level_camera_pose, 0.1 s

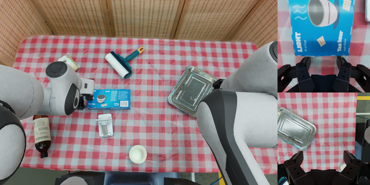R 250 566 150, 2 100 -1, -6 0 -100, 85. L -263 849 275, 0 100 0, -1 0 -100, 56. Camera 874, 1 94 35, 100 -1 0
R563642288502600499494500400085 L434712319500600500499500400056

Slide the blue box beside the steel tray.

L446713323500600500489500401056
